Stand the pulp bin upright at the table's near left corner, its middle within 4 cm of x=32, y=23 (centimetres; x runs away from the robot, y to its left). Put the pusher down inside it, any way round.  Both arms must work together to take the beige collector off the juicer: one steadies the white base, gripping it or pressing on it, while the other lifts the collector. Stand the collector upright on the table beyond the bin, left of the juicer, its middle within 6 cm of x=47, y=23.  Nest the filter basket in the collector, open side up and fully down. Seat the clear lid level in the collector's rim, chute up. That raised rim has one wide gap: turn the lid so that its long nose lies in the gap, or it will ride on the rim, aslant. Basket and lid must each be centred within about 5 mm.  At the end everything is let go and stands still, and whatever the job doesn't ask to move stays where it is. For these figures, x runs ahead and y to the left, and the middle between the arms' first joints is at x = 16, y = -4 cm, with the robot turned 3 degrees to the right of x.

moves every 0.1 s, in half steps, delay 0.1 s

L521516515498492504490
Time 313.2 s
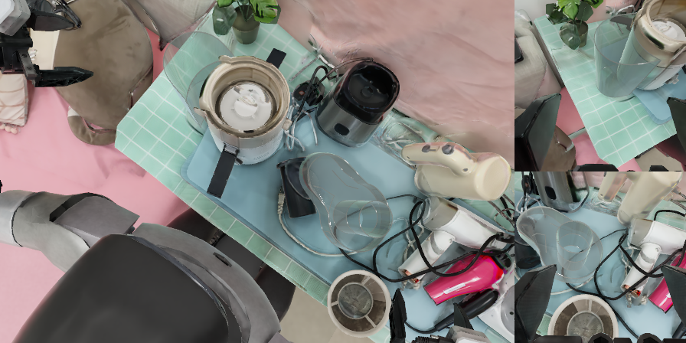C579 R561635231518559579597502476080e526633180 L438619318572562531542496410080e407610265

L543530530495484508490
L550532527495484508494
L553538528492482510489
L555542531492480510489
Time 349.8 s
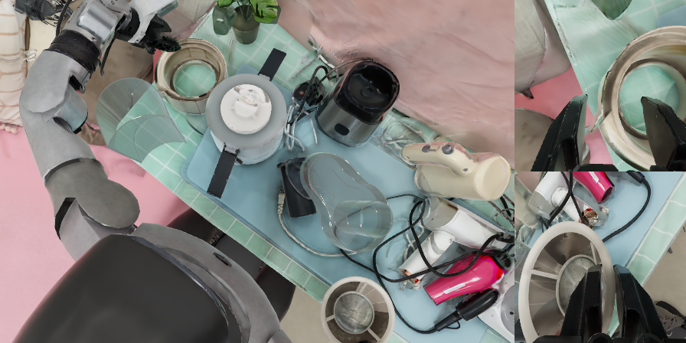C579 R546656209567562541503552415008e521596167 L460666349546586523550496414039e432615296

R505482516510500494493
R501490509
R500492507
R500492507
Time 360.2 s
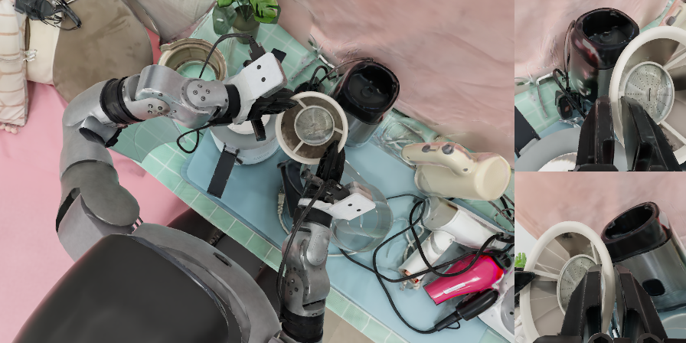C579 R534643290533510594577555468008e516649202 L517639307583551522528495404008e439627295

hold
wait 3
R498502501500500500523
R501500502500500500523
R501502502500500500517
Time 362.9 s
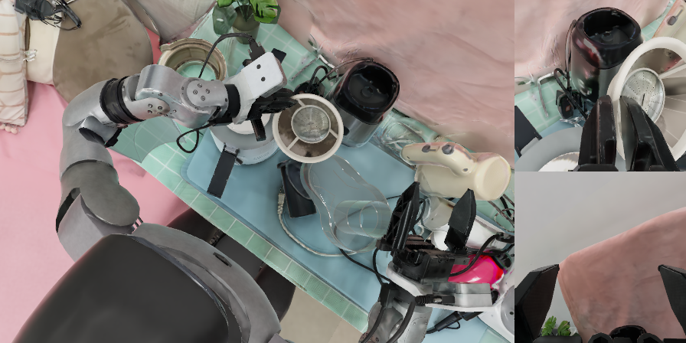C579 R554601266520461590594535495076e529635184 L517639307583551522528495404006e439627295

R506500498
R503500498
hold
hold
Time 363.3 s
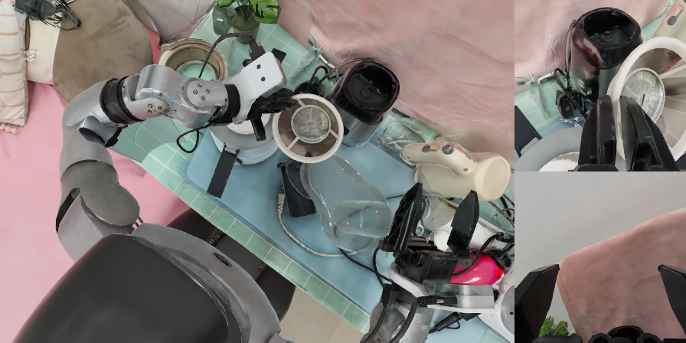C579 R555601266520461590594534494076e529635184 L517639307583551522528495404006e439627295

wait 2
L480484510486500492494
L459470521473500484494
L447454531464500477494
L448444530461502472494
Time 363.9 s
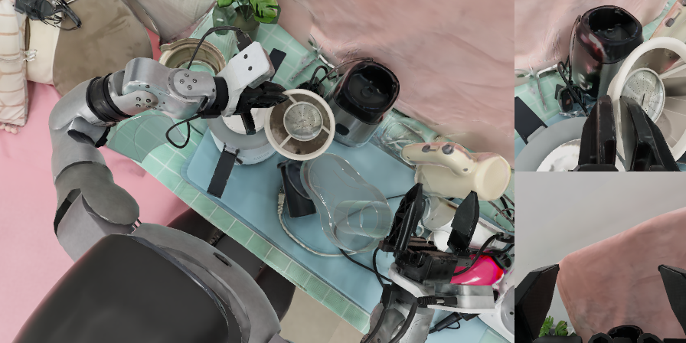C579 R555601265521461590594534493076e529635184 L512638309585550517528485405006e434625293

L448438530462502470494
L447440531460500471494
L447440531461500472494
L444444531461502472494e490492495
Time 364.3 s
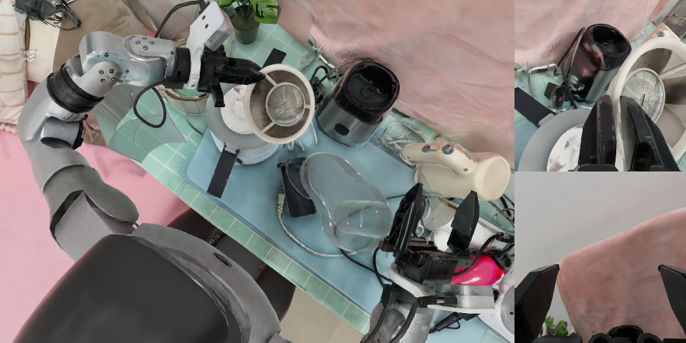C579 R555601265521461590594534493076e529635184 L502629314592539507524460412006e426621290

L443452529462500477494e496496498
L441460530463498479494
L439476531468494490494
L441484530470492493494
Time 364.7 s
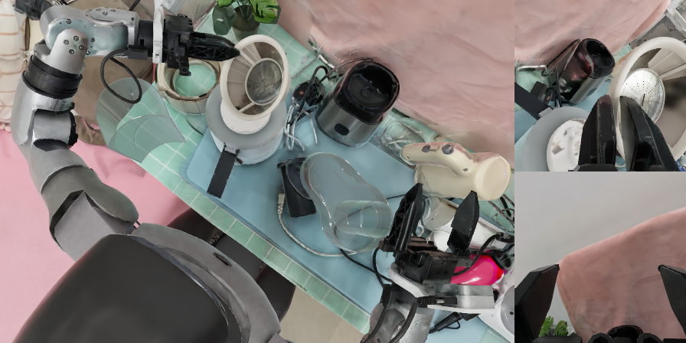C579 R555601265521461590594534493076e529635184 L493622320596528501518439423006e425619289

L443502529471488502494
L443514529474486507494
L445528530478482514494
L445538530481478522494
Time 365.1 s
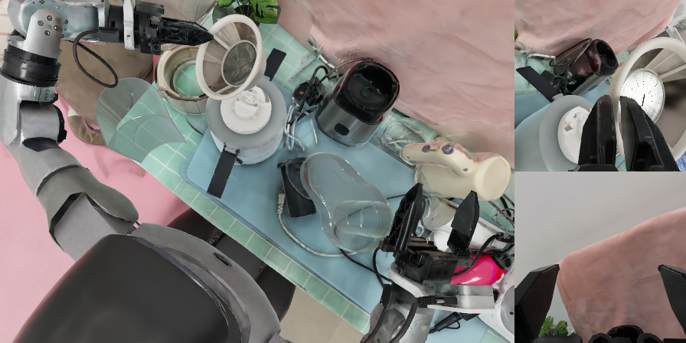C579 R555601265521461590594534493076e529635184 L483622325595530504525429434006e423615289

L447548529484476527494
L445554530484476531494
L447558529485476533494
L444562531486474535494
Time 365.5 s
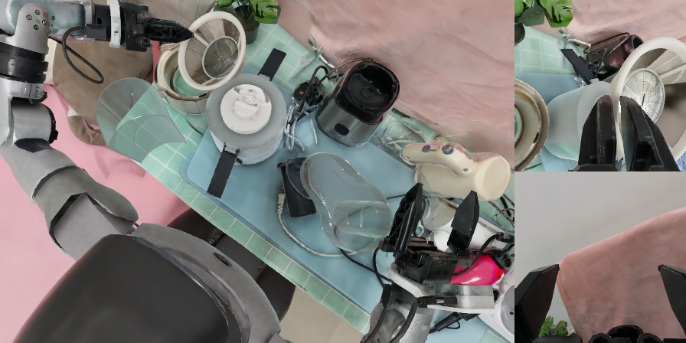C579 R555601265521461590594534493076e529635184 L474631330588546514545430445006e421613288

L444560528486474535494
L444560528486474535494
L444562528485474536494
L443562529485472536494
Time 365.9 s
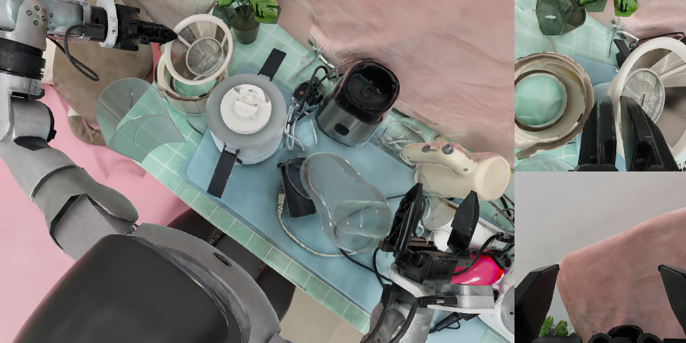C579 R555601265521461590594534493076e529635184 L465641336574564522566438458006e422612289

L444566524485474533494
L448572519486478530494
L463572512489486521494
L477562508494490513494
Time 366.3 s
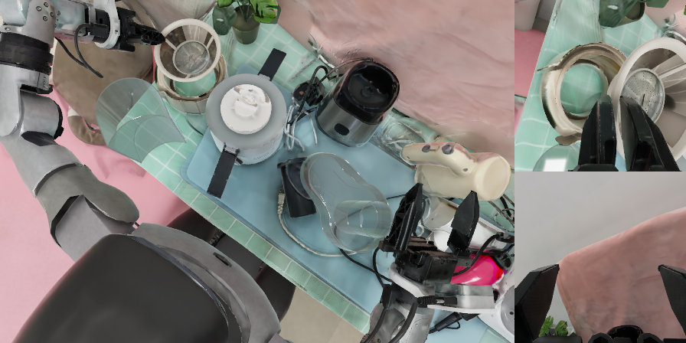C579 R555601265521461590594534493076e529635184 L457652340558577527581449472006e424613290

L485554502495494508494
L491530501498496504494
L493524500
L494522499
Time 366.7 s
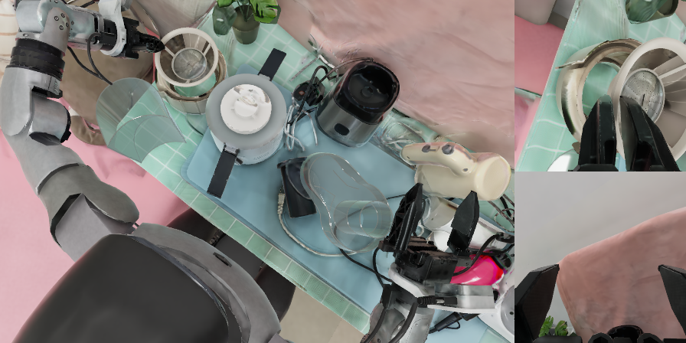C579 R555601265521461590594534493076e529635184 L455659341553580527584452476006e425616291

L498526497
L496522498
L495520496
L496516498
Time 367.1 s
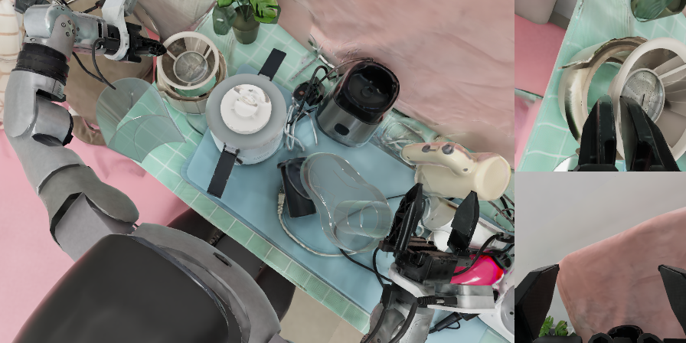C579 R555601265521461590594534493076e529635184 L455663341553580528584452475006e425617290

L496516498
L496516498
L496514498
L498510497
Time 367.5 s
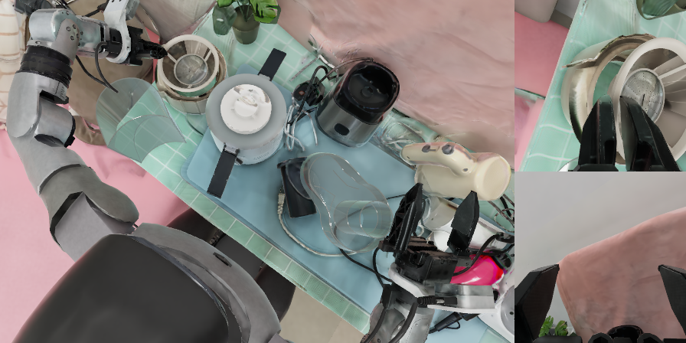C579 R555601265521461590594534493076e529635184 L455666341553580528585452476006e425618290

L498506497
L497504495
L498502497
L498502497
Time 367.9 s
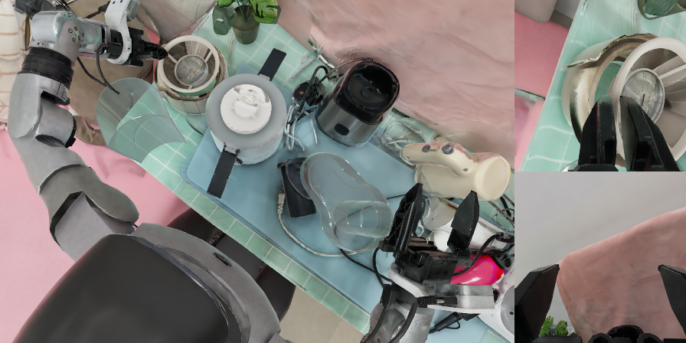C579 R555601265521461590594534493076e529635184 L455667341553580528585452476006e425619290

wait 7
L497512502
L494524502
L493532504
L497532502
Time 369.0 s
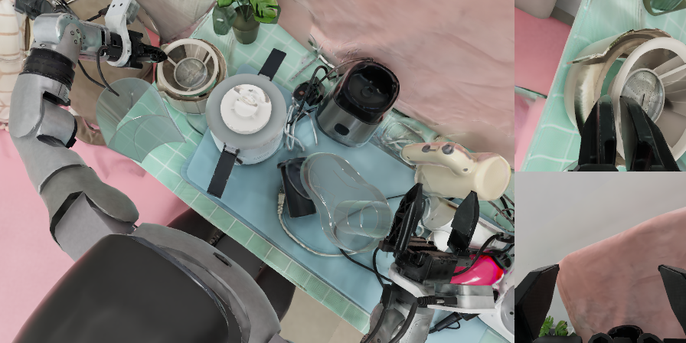C579 R555601265521461590594534493076e529635184 L454669341553580527584452476006e426619290

L498522501
L499510503
L501504502
hold
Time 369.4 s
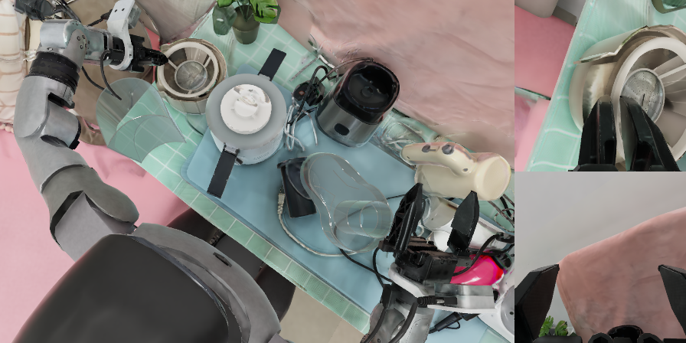C579 R555601265521461590594534493076e529635184 L454672341553580527585452477006e426621290

L503502501503500501514
L503502501503500501512
L503500501502500499509
hold
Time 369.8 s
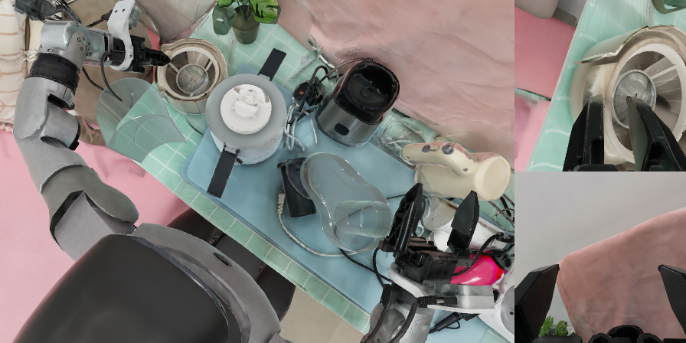C579 R555601265521461590594534493076e529635184 L454672341553580528585452476017e426621290

hold
L497504499
L487484499499500503506
L476464499499500503506
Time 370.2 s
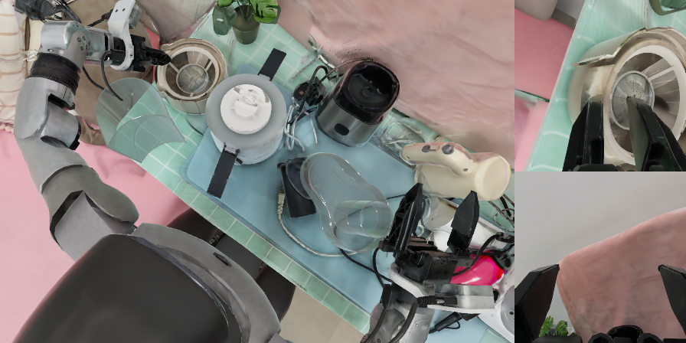C579 R555601265521461590594534493076e529635184 L454672341553580528584452476018e426620290

L469446500500500500510
L474440500499500498507
L482462497
L492482498
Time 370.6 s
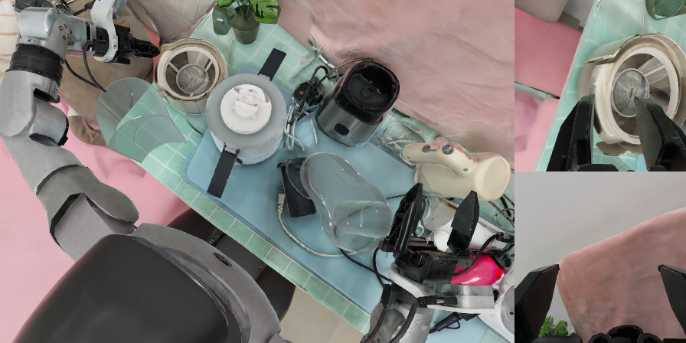C579 R555601265521461590594534493076e529635184 L449664341552581528585453476029e424616290

L499496498
L498496501
L498496501
L498496501
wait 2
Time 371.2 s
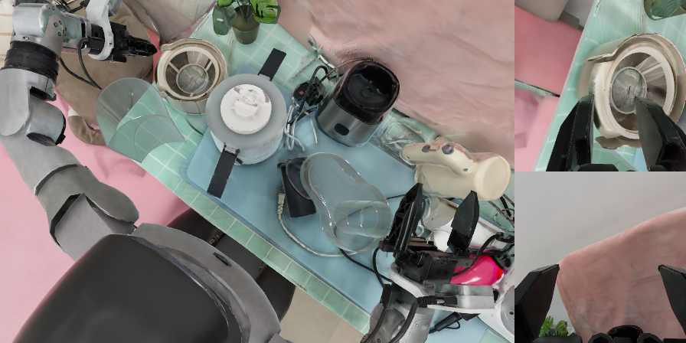C579 R555601265521461590594534493076e529635184 L449663341552581527585453476029e424615290

hold
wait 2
L522492491506514498507
L547484480512530497507
L566476473518542495510
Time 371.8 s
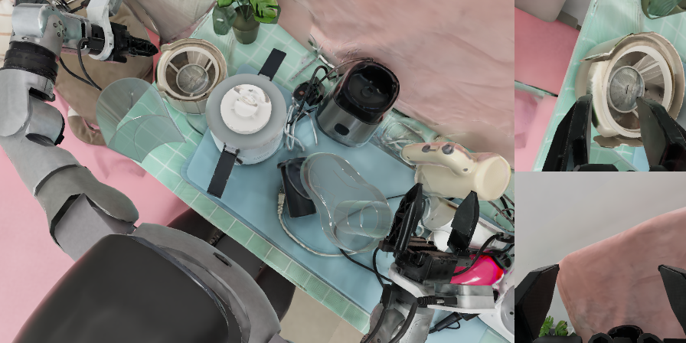C579 R555601265521461590594534493076e529635184 L450662340554580526584453473033e423615290

L574470475519546493507
L576470474519546493510
L573472473518546495507
L569476471518544495510
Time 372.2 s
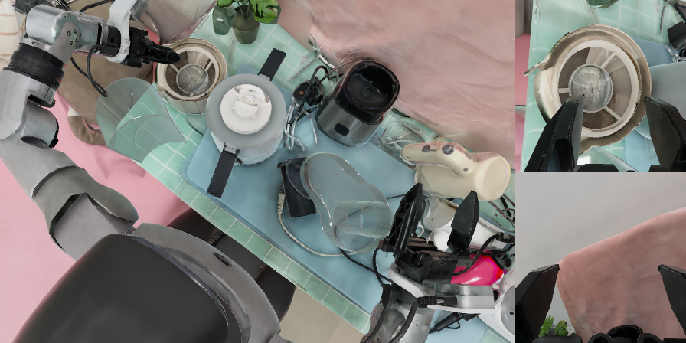C579 R555601265521461590594534493076e529635184 L462658335563575519572453448046e422614289

L569474471518544495507
L566476470518544495510
L568476469519546497507
L568480469519546497510
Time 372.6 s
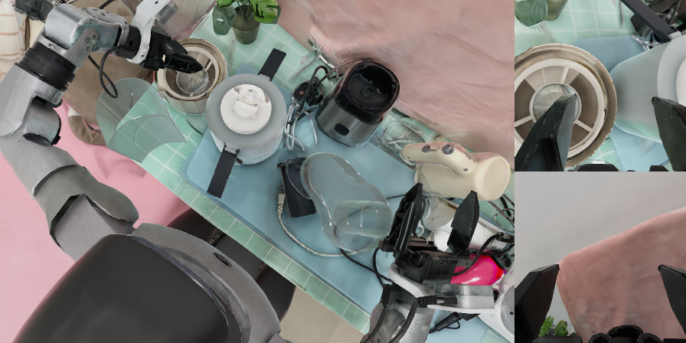C579 R555601265521461590594534493076e529635184 L473653331569572510554458427058e424614290

L570482468517546497506
L567482467517544497510
L565482468517544497507
L568486462517544497510
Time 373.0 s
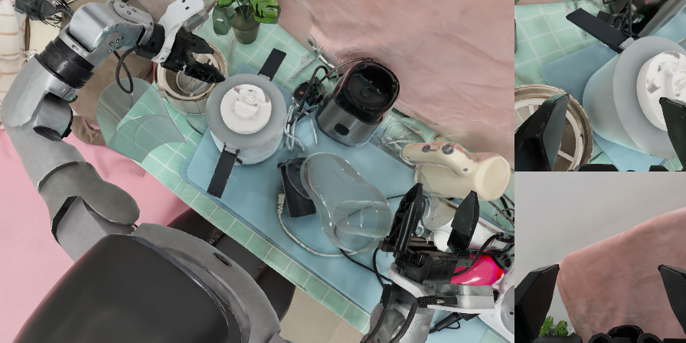C579 R555601265521461590594534493076e529635184 L485648326572569499532465412070e427614293

L570490458517544497507
L568498447513542499505
L569502445512538500500
L556504450509530499500
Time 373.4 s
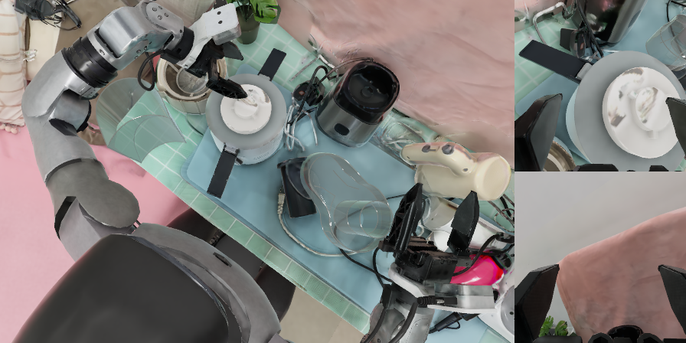C579 R555601265521461590594534493076e529635184 L497646318572568487508473404079e433615296

L553508450507526500500
L554510447507526500500
L562510437509528499500
L542506457507518500500
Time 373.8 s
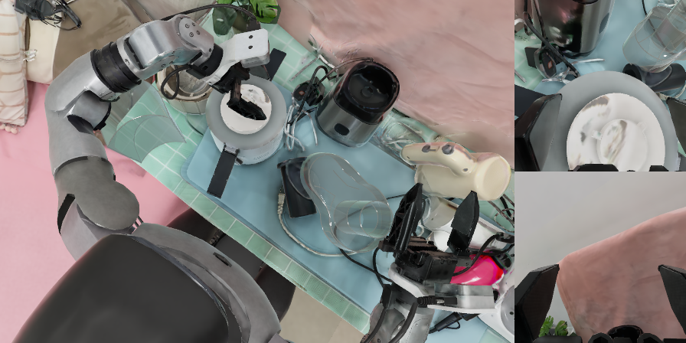C579 R555601265521461590594534493076e529635184 L506648309569569477492476403079e439618298

L542506457507518500500e538522504
L548506453506522498500e545524504
L563506439508528497500
L544502461508518497500
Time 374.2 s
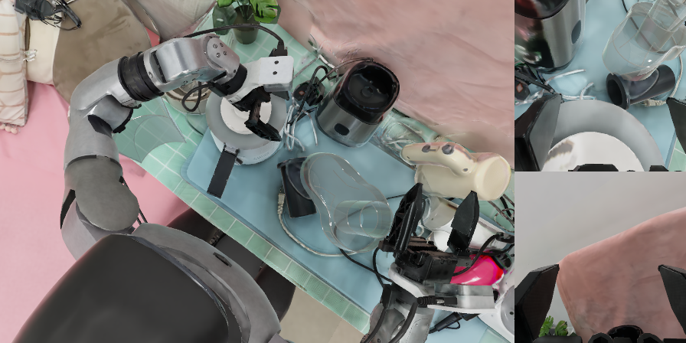C579 R555601265521461590594534493076e529635184 L514650301566569470481478404079e446622299

L543508456507518500500
L547508451509522499500
L561508435508528497500
L543508459506518498500
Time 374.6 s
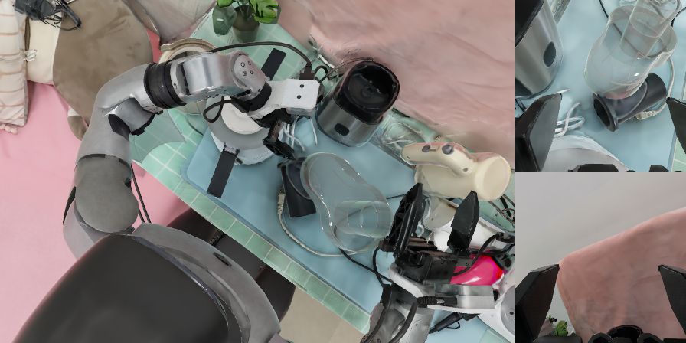C579 R555601265521461590594534493076e529635184 L522651292562570465469481407079e454623299

L544508458506518498500
L552508451508522497500
L565508438508528497500
L544506458508520497500
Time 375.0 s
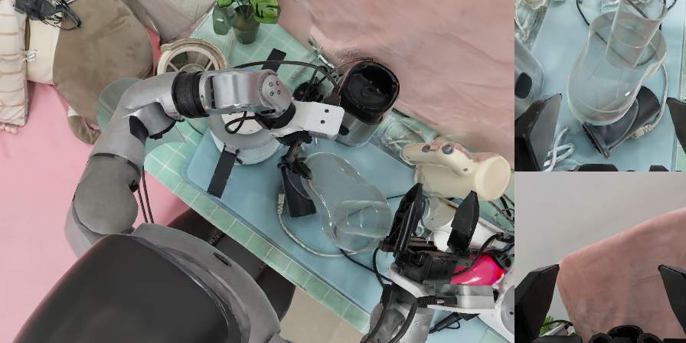C579 R555601265521461590594534493076e529635184 L530653284557571459458483411079e462624298

L544506458506518498500
L549506450508522497500
L560506438508526497500
L544506458508520497500
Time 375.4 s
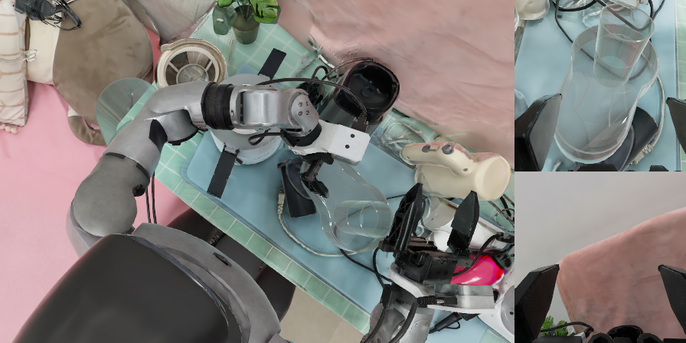C579 R555601265521461590594534493076e529635184 L537655276552572454448485416079e471624296

L537506465506516498500
L534502467505516497500
L534500464505516497500
L528498470505514497500
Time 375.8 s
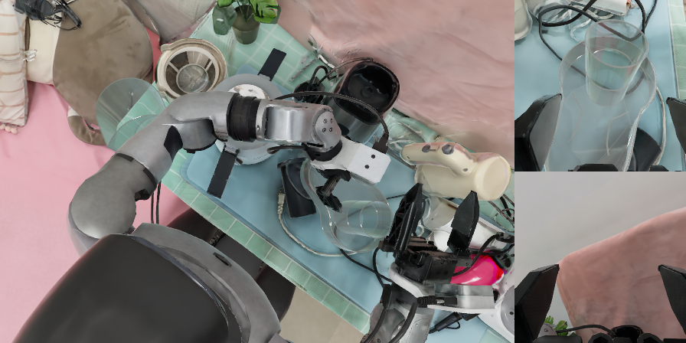C579 R555601265521461590594534493076e529635184 L543657270548573451441486421079e479623292

L524498475505512497500
L521498477505510497500
L519496478505510497500
L516494480505510497500
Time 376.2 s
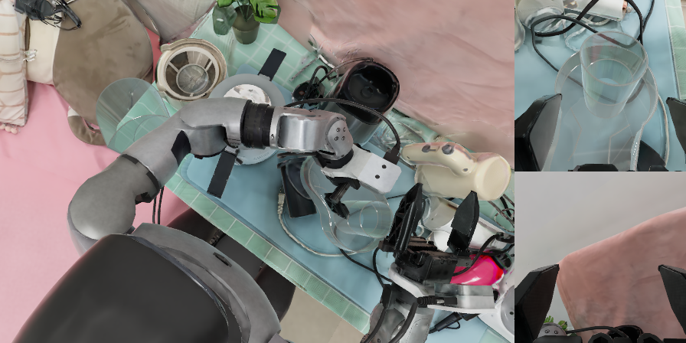C579 R555601265521461590594534493076e529635184 L546658267546574450438487423079e482622290

L514494481505510497500
L514494481504508495500
L514494481504508495500
L514494481502508496500
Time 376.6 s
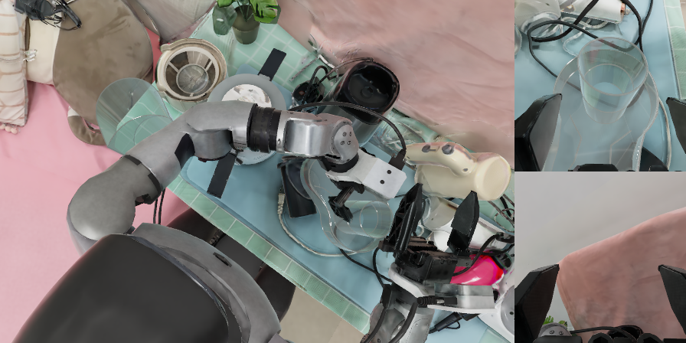C579 R555601265521461590594534493076e529635184 L548658265545574450436487424079e484621289

L510494486503508498500
L509492487503506498500
L507492489505506497500
L506492487504506495500
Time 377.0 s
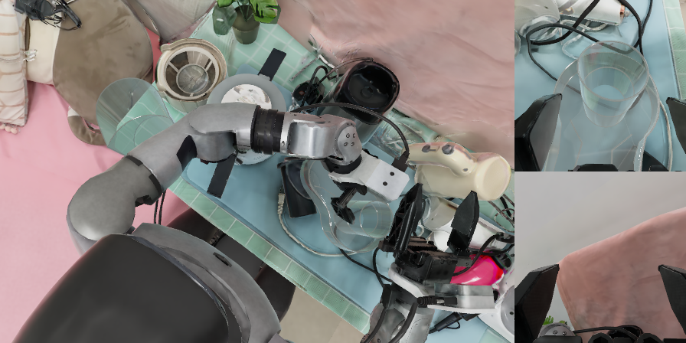C579 R555601265521461590594534493076e529635184 L549659265544574449435487425079e485621288

L505492490504506495500
L504492488502506496500
L504492491
L503494493
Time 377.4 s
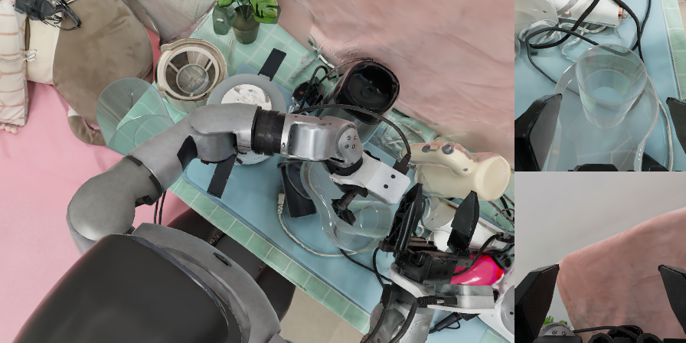C579 R555601265521461590594534493076e529635184 L549658264544574449434489426079e485621288

L502498496
hold
hold
hold
